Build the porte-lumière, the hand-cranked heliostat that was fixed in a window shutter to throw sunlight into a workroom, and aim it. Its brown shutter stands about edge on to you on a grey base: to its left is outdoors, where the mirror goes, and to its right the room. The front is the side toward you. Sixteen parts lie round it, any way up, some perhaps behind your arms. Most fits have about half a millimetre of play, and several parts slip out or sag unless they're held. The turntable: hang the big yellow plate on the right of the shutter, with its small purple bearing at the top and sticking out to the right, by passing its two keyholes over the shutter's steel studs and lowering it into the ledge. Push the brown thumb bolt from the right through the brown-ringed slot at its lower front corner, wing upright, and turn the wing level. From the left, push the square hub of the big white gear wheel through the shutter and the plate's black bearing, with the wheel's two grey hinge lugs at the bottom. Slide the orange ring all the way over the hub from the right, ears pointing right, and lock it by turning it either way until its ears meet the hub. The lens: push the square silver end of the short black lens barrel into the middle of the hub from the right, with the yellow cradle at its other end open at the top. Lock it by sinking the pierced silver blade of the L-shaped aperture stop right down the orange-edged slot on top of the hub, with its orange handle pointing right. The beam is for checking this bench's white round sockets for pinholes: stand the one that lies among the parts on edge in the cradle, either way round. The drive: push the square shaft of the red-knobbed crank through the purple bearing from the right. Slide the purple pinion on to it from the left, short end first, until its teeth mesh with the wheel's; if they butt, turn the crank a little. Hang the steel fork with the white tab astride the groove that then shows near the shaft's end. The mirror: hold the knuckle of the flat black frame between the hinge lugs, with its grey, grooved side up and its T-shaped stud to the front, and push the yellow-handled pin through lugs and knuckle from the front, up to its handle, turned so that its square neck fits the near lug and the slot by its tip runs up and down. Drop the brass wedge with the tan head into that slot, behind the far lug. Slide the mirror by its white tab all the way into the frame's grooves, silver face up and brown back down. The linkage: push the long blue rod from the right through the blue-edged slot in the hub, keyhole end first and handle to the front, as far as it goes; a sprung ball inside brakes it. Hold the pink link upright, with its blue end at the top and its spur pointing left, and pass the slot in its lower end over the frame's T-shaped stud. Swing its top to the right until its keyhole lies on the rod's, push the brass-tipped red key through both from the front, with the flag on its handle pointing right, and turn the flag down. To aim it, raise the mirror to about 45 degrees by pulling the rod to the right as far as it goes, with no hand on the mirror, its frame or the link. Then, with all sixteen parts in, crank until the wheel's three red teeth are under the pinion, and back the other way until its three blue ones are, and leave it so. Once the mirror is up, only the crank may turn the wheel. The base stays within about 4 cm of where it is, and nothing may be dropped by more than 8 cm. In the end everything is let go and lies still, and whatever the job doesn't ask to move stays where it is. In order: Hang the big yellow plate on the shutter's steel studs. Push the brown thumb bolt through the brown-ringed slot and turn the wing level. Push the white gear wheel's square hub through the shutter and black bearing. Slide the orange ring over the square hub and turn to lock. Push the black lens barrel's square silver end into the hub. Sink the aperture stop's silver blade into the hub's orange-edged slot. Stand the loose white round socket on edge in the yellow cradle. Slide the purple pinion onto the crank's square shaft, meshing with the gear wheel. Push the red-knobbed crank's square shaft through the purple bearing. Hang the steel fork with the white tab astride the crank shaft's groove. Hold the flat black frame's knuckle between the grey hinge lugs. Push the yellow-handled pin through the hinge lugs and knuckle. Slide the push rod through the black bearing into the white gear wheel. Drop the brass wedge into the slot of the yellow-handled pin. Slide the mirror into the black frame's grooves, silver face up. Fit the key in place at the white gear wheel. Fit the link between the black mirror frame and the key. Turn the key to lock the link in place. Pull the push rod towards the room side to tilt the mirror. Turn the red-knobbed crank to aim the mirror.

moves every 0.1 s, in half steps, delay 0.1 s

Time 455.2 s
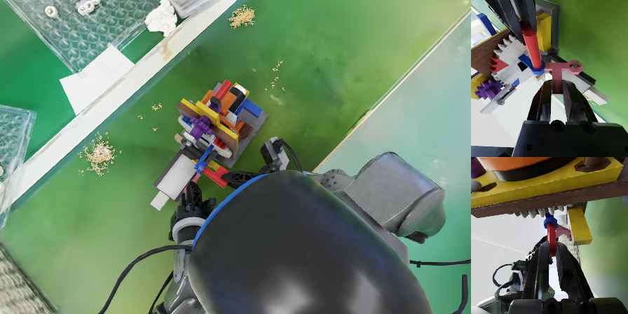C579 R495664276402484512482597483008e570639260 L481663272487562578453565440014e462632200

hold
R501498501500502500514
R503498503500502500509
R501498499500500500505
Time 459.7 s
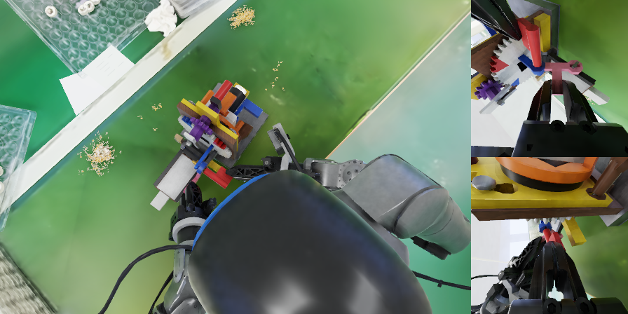C579 R497663278403522510522598499000e577633255 L481663272487562577453565440014e462632200

R496522487497498494500
R496524484497498494500
R497528483497496492500
R497530483497496492500
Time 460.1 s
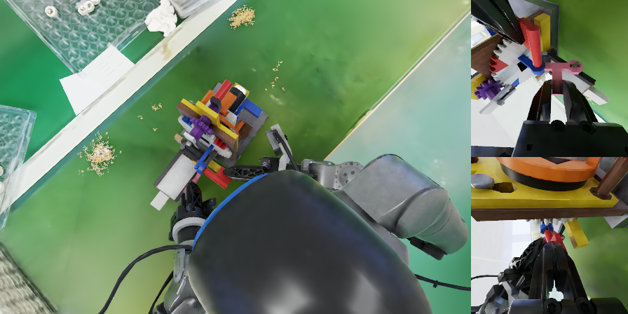C579 R496663278403519511520598499000e576634254 L481663272487562577453565440014e462632200

R497530480496496490500
R498526479496496490500
R500524480496496490500
R501524482496494490500
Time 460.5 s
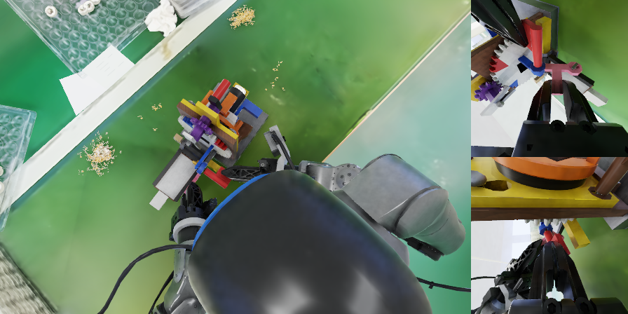C579 R495664278403519512519598500000e575635254 L481663272487563577452564440014e462632200

R501524482494494492500
R501522482494494492500
R504522482496494490500
R503522483494494489500
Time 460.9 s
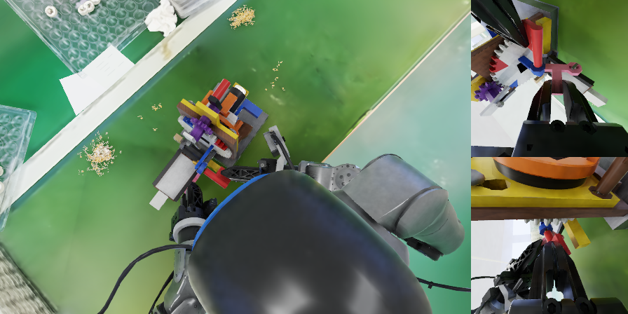C579 R495664278402519512519598500000e575635254 L481663272487563577452564440014e462632200

R503522483496494490500
R520518480496496490500
R537512480494496492500
R541506481494496492500 L499496501
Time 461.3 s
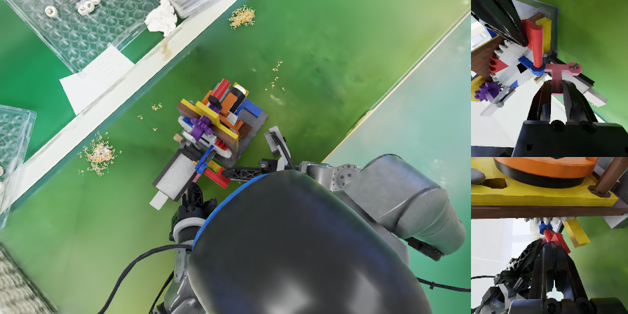C579 R497664277403520511520598499000e576634254 L481663272488563577452564440014e462632200

R531494491496498493500 L497496500
R516482501496500496500 L497496500
R504466507 L499500501
R497456509
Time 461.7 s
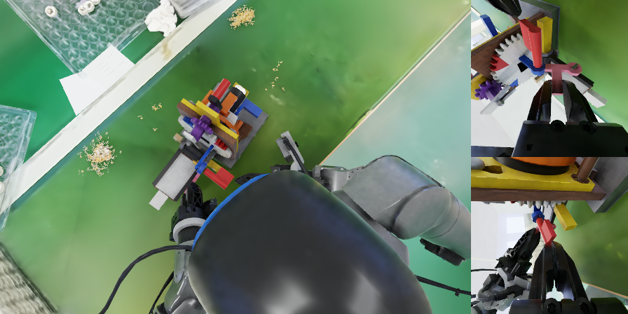C579 R502664275404526508526597498000e580630253 L481663272487562577453565440014e462632199

R496452507
R493470507
R493492504500500503500
R492508503
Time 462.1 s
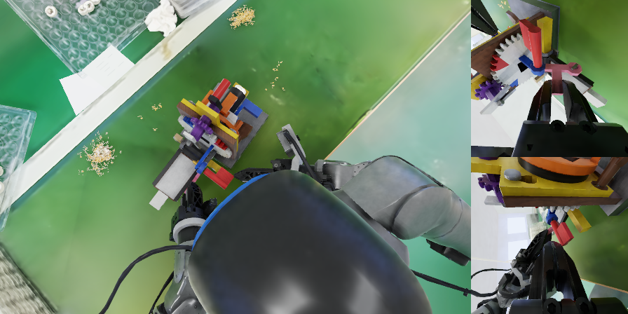C579 R501658276404525508525597498000e581628253 L481663272487562577453565440014e462632199

R489512503
R487512499
R487514496e482516493
R490512496e486512492
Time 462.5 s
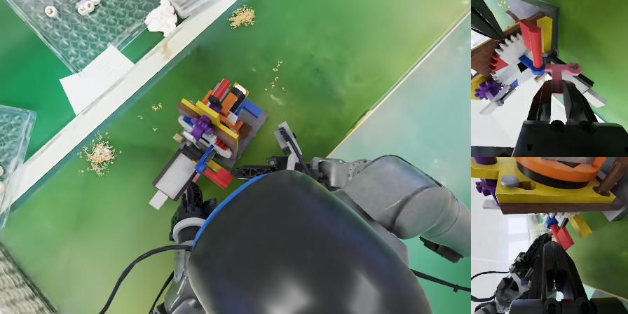C579 R499659277403524509524597499000e580630254 L481663272487562577453565440014e462632199

R494508494
R500506500
hold
hold
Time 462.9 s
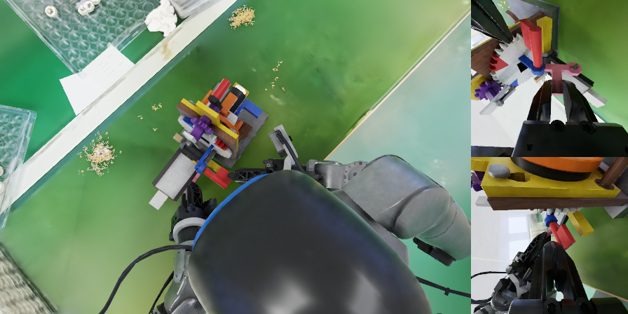C579 R498660276403524508524597498000e578631253 L481663272487562577453565440014e462632199

hold
hold
hold
hold
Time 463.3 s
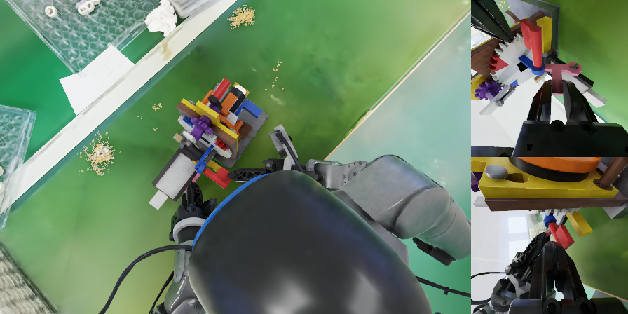C579 R498660276403525508525597498000e578632253 L481663272487562577453565440014e462632199

hold
R500504500
R500508500
R499512499
R499512499
R497514497
